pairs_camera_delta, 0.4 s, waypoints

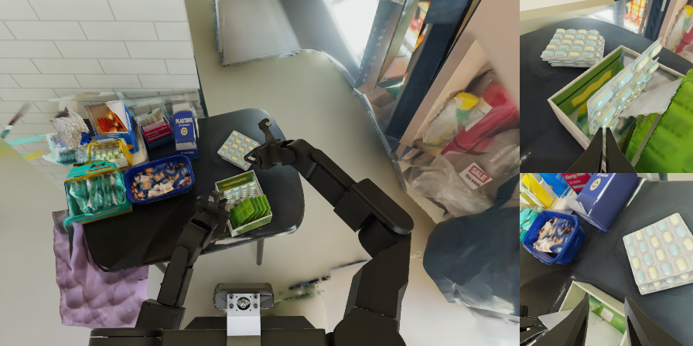R -28 -51 1159, -76 5 65, 59 -37 72, 32. L -108 90 1166, 41 -49 77, 88 42 -20, 3. Camera 1155, 2 -45 -89

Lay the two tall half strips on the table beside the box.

R: position x=+0 y=+18 z=-24 rotation rx=+9.6 ry=-1.1 rz=-25.9 grip=-8 | L: position x=-1 y=+3 z=+4 rotation rx=-1.4 ry=-0.5 rz=+0.5 grip=-1
